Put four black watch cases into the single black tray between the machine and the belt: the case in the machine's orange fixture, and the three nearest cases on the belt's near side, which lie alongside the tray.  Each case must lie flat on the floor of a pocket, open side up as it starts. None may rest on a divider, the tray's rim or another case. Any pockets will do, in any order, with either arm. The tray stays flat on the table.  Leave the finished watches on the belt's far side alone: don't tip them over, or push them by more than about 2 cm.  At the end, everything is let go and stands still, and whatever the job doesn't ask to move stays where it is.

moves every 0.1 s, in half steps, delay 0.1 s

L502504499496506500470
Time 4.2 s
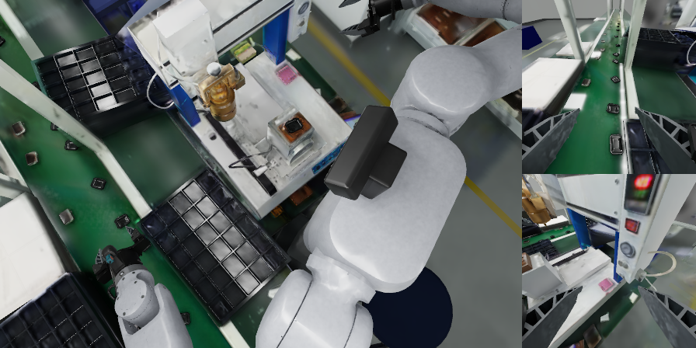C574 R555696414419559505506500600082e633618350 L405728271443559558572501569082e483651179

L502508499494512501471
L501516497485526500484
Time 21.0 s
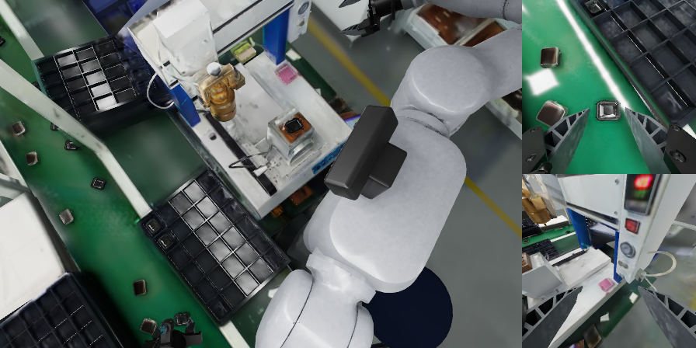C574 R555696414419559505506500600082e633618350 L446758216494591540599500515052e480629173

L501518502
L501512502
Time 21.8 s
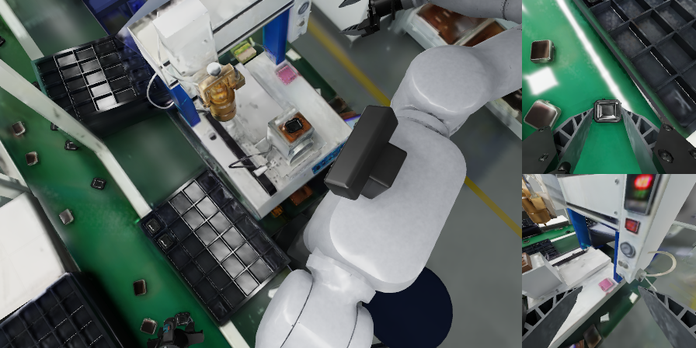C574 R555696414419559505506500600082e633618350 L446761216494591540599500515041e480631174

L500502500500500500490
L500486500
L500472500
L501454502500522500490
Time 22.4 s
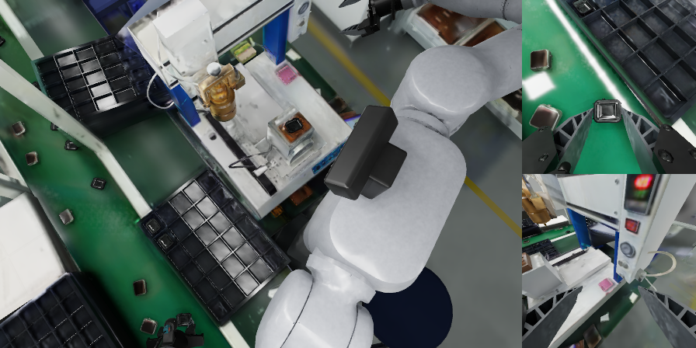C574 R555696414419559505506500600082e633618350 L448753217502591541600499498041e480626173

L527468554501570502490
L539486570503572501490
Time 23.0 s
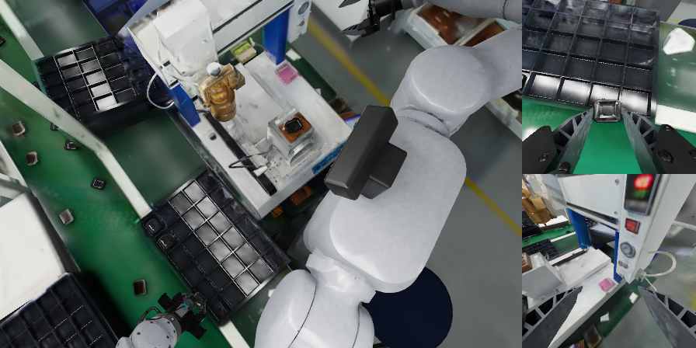C574 R555696414419559505506500600082e633618350 L459752232528592528572499431041e478634176

L511502530502522499490
L504500514502510499490
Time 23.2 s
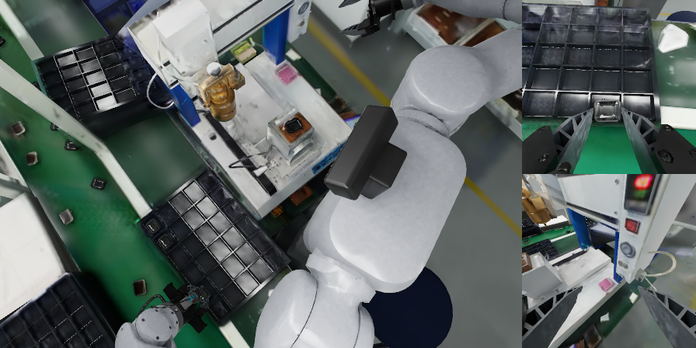C574 R555696414419559505506500600082e633618350 L461752234531592526566499425041e478637177

L498498510
L494498502
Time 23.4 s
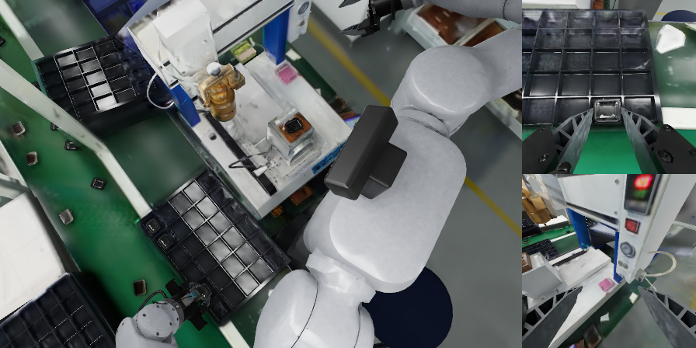C574 R555696414419559505506500600082e633618350 L461752236531591527566500424041e478638177

L496498502
hold
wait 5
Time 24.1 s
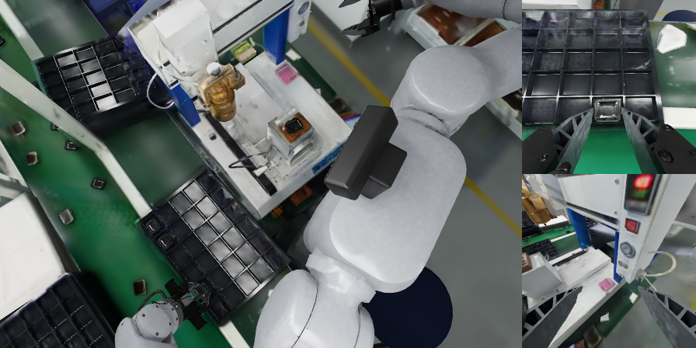C574 R555696414419559505506500600082e633618350 L461752236531591527566500425041e478638177

hold
L499508498
L499516498
L501524502
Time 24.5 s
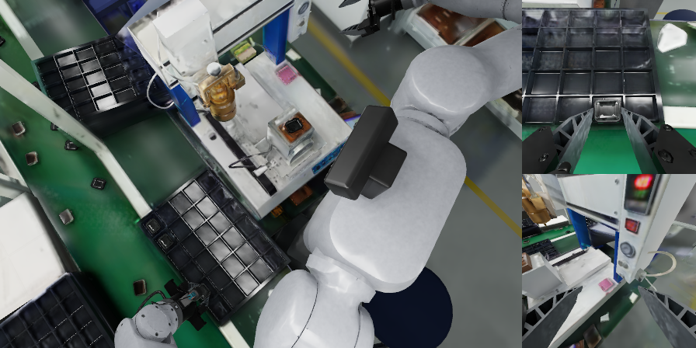C574 R555696414419559505506500600082e633618350 L460753235530591527566500425041e477639177

L503528503
L504524500
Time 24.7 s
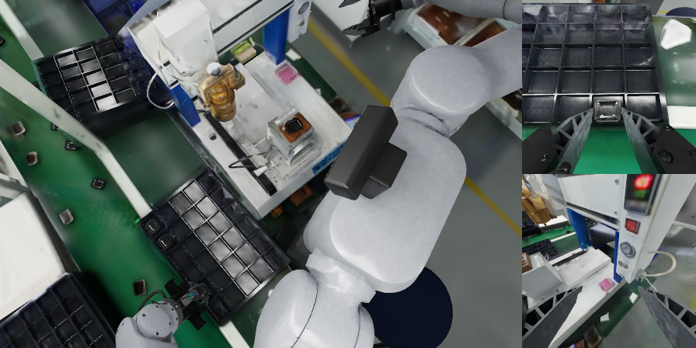C574 R555696414419559505506500600082e633618350 L460755236530591527566500425041e477641178

L504520500
L504512500
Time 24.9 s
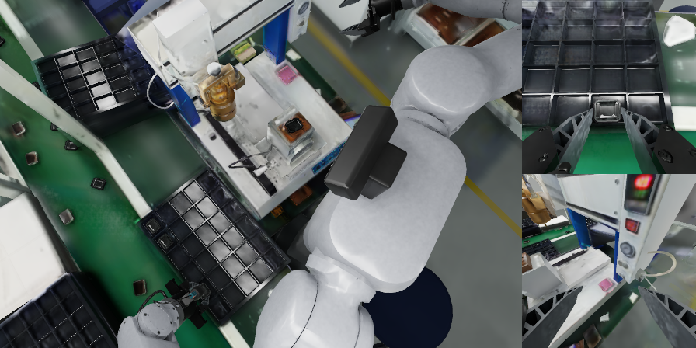C574 R555696414419559505506500600082e633618350 L460757236530591527566500425041e478642179

L504508500
L504506500500502500514
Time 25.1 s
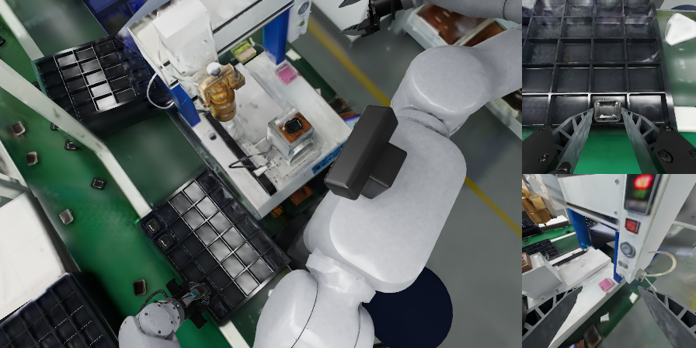C574 R555696414419559505506500600082e633618350 L460758236530591527566500425041e478643179

L504504500
L504502500
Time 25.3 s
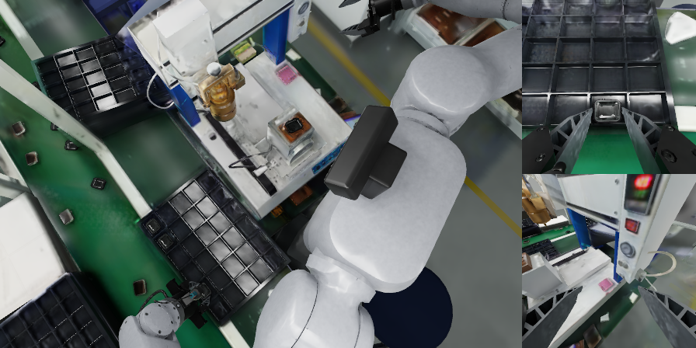C574 R555696414419559505506500600082e633618350 L460758235531591526565500424050e478643179

L503502501500500500494
L503502501500500500494
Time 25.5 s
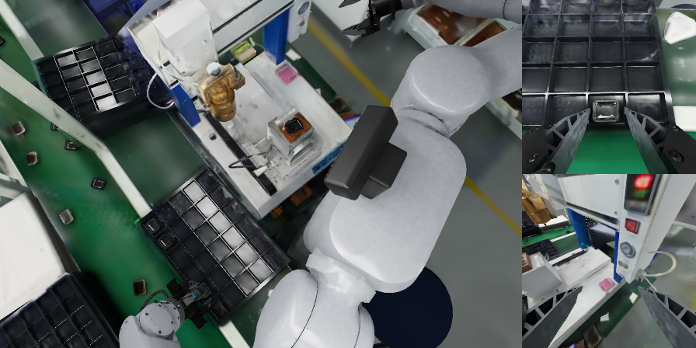C574 R555696414419559505506500600082e633618350 L460758235531591527565500424049e478643179

L503502501500500500495
hold
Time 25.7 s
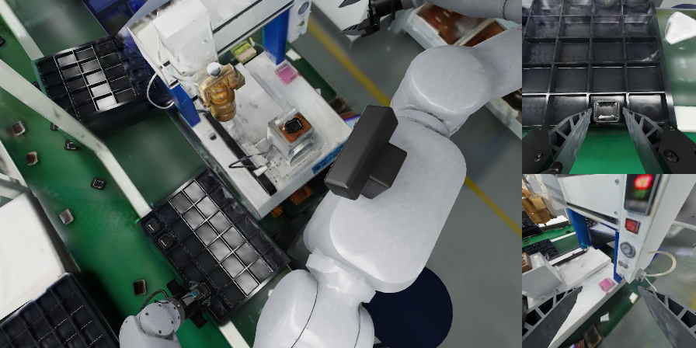C574 R555696414419559505506500600082e633618350 L460758236530591527565500424045e478643179

hold
hold
R495500487499498498463 L502484499
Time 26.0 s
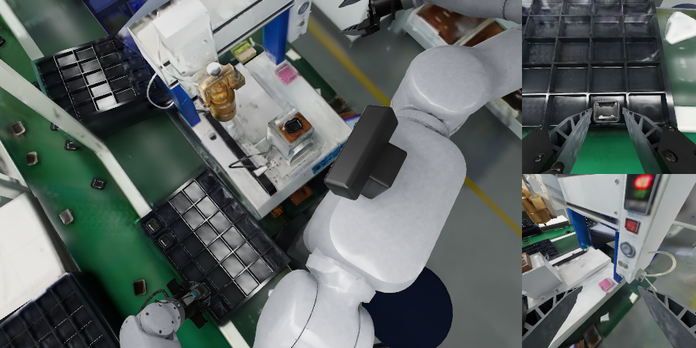C574 R555696414419559505506500600075e633618350 L460758236531591527565500424045e478643179

R490502476501496497463 L500468500
R479504446501488493477 L483434486
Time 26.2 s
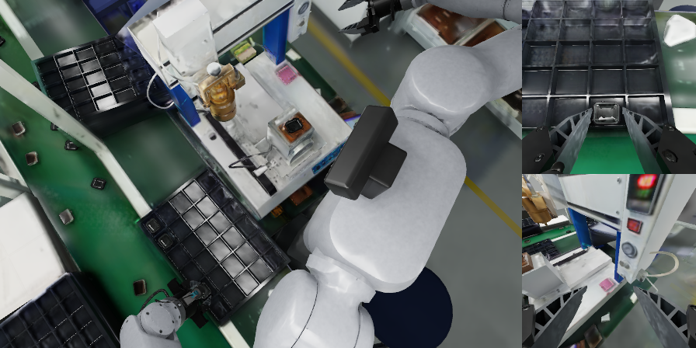C574 R553696411420560503503499600048e633617349 L461754236531591527565500424045e478639178

R471504421502484488495 L467408473
R459502398503480486500 L445406463499500503537
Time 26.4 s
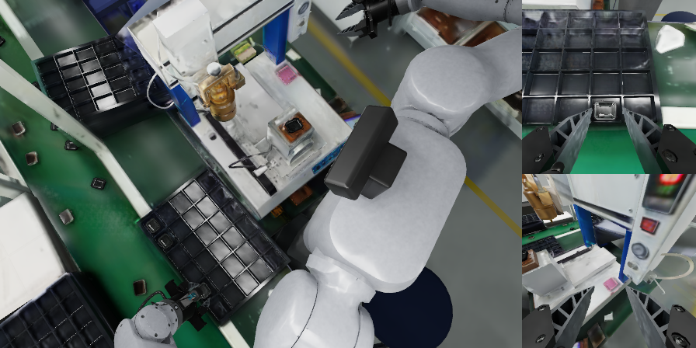C574 R551697405422563500499499600046e634616348 L459747234532591527565500424045e478634176

R454504383503476486500 L439414459499500503537
R451504375503474486500 L451440467499500503523
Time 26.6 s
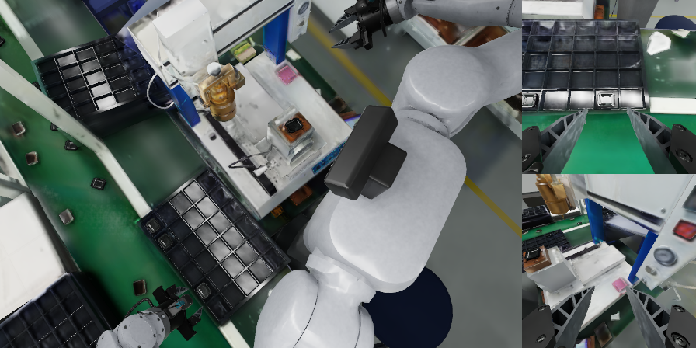C574 R546697393426567494490498599046e635614345 L454738230532591527565499424077e478629175

R454506376502476484500 L466462477499500503505
R451504375502476484500 L485482491
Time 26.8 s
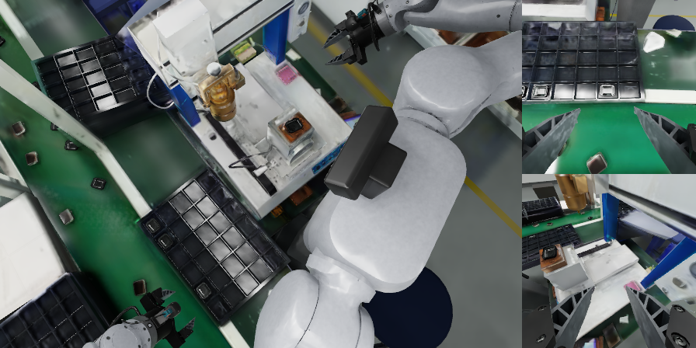C574 R541698381431572489482497598046e635612344 L451734227532591526565499424081e478626174

R451504375502474484500 L490492496
R451506375502474484500 L495498498
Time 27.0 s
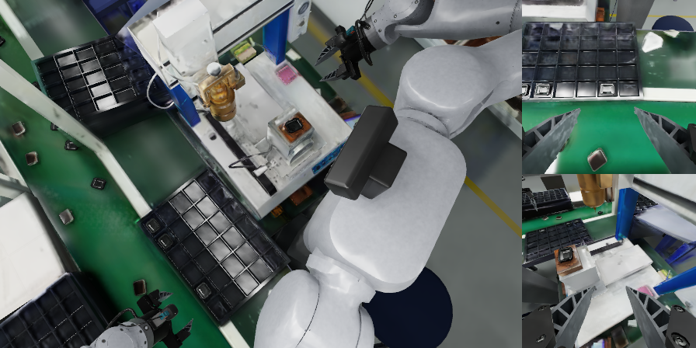C574 R536699369437576485474498596046e635610345 L450734227531591526565500424081e478625174

R449506376503474486500 L497498499
R456510391502476488500 L497496499
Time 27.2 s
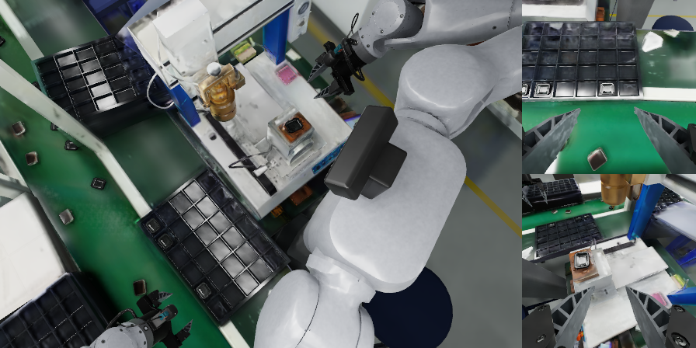C574 R531700355444580480464498593046e632611350 L450734227531591526565500424081e478625174

R463514407501480491500 L497496499
R475514437499486494500 L498498501
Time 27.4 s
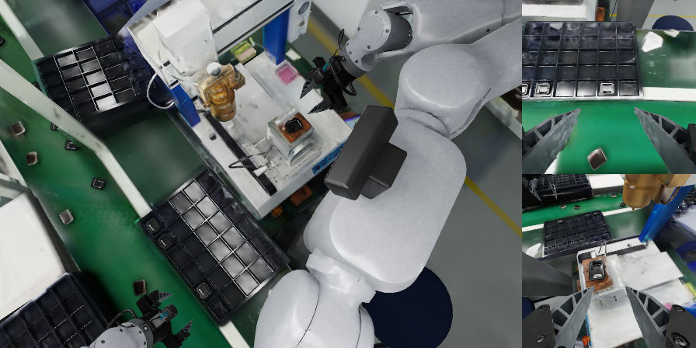C574 R528701348447582478460499592046e630612354 L450734227531591526565500424081e478625174

R484510457498490496500
R492506482
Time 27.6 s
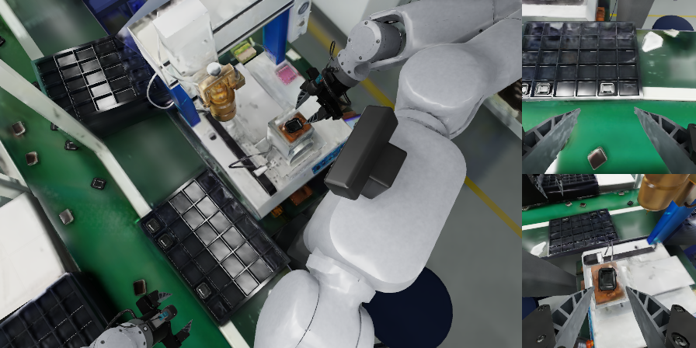C574 R526702344449583477457499590046e628613357 L450734227531591526565500424081e478625174

R498500490
hold
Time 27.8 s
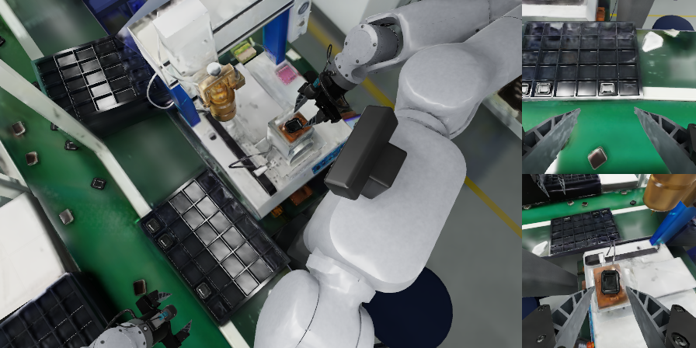C574 R526702343449583476456500590046e628613358 L450733227531591526565500424081e478625174

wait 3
R494510496500496500500
R487518495
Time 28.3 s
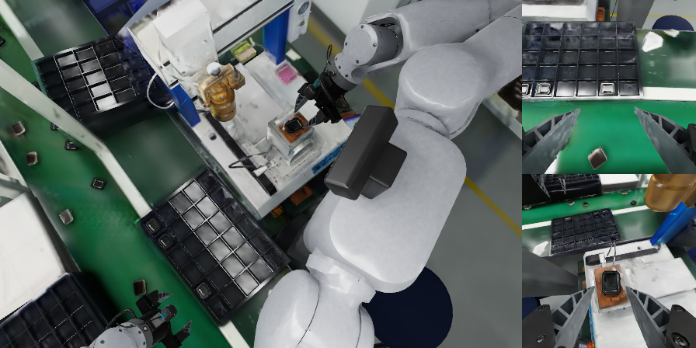C574 R526703343450583475456500590046e627613359 L450733227531591526565500424081e478625174

R485526496500494500500
R487528495500494500500
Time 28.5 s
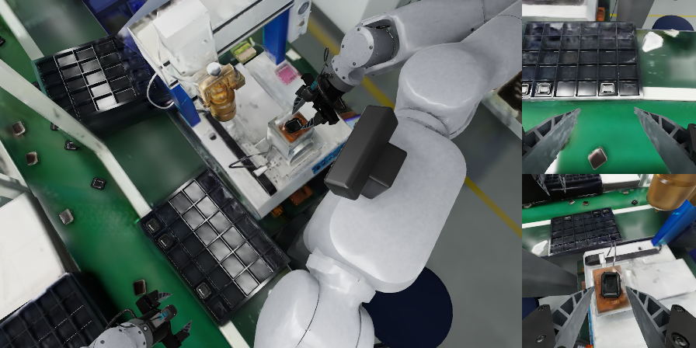C574 R524705342450583474454500589046e625615362 L450733227531591526565500424081e478625174

R492524497
R497518497
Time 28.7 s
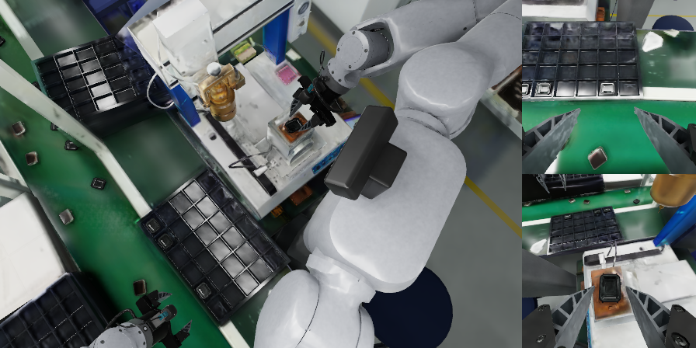C574 R523708342450583474453500588046e623615364 L450733227531591526565500424081e478625174

R500512500
R501506502
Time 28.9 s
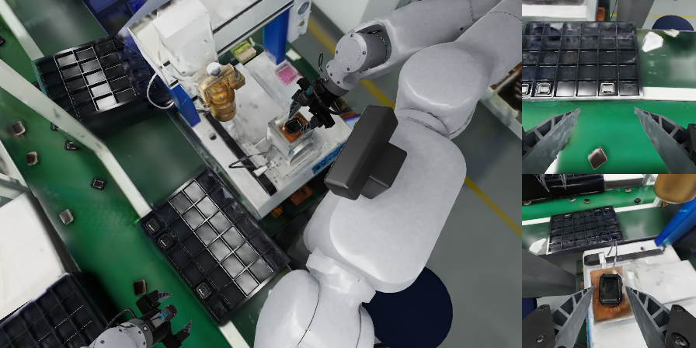C574 R523709342450583474453500588046e622616365 L450733227531591526565500424081e478625174

R501504502500500500477
R500504500500500500477
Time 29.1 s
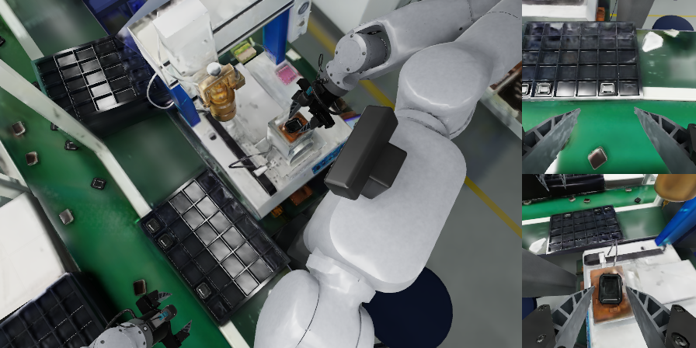C574 R523709342450583474453500588036e622616365 L450733227531591526565500424081e478625174

R500504500500498500487
R500502500500498500490
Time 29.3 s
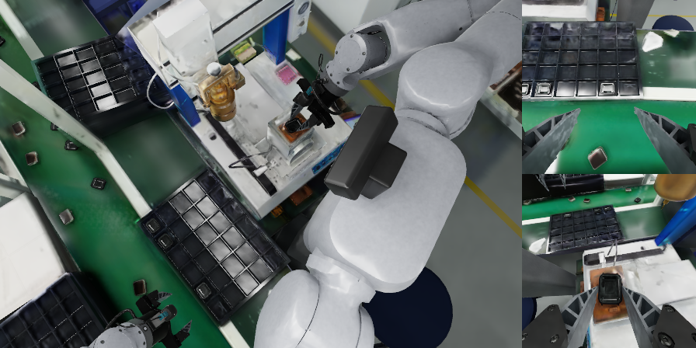C574 R523709342450583474453500588033e622616365 L450733227531591526565500424081e478625174

R500502500500500500490
R500502500500500500490
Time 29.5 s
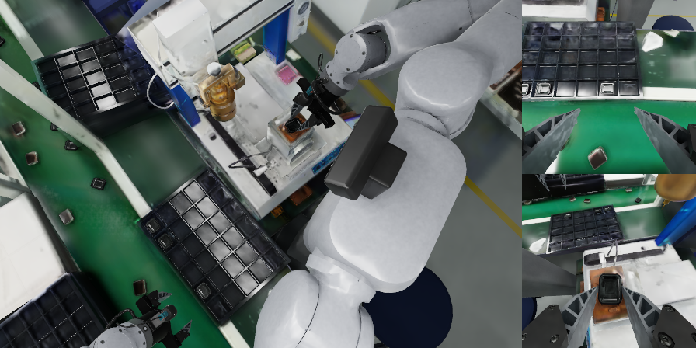C574 R523709342450583474453500588033e622616365 L450733227531591526565500424081e478625174

hold
R500488500
R500474500
R477458477500480500490
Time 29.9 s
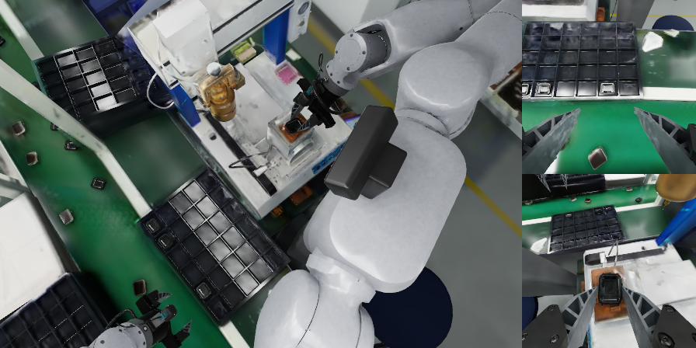C574 R523707342451583473452501588033e622616365 L450733227531591526565500424081e478625174

R457452455501460502490
R441482418502444504490
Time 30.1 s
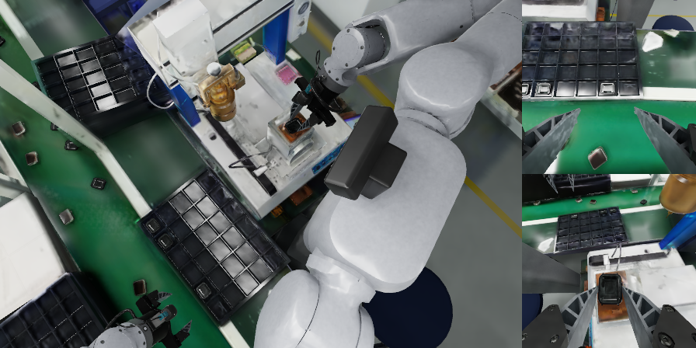C574 R520703337456583466441502581033e618617368 L450733227531591526565500424081e478625174

R442518390502436504490
R455540369498432501490
